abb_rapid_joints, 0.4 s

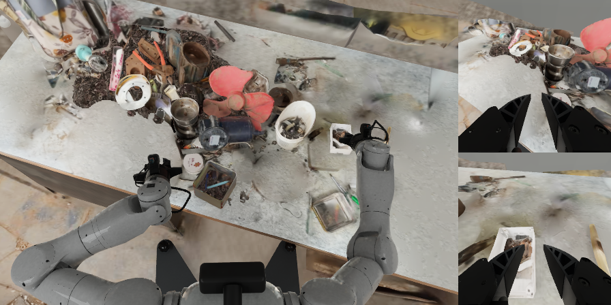R joints 128 46 -110 -54 41 43 7, 628 -488 56, 71 -8 -70, -12 -99 0, 35. L joints 38 -22 -29 -133 -113 15 78, 462 235 191, 76 14 -64, 18 -98 0, 30. Camera 4 10 1219, 43 -1 -90, 0 -100 1
T_ROB_R: MoveAbsJ [128.1,45.9,-109.9,-54.1,40.6,43.4,6.5], vmax, fine, tool0;
T_ROB_R: g_MoveTo 34.7;
T_ROB_L: MoveAbsJ [38.4,-22.3,-29.0,-133.1,-113.4,14.6,77.5], vmax, fine, tool0;
T_ROB_L: g_MoveTo 29.5;

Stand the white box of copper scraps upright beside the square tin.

T_ROB_R: MoveAbsJ [130.1,47.9,-112.2,-47.9,38.8,39.5,8.4], vmax, fine, tool0;
T_ROB_R: g_MoveTo 30.0;
T_ROB_L: g_MoveTo 30.0;
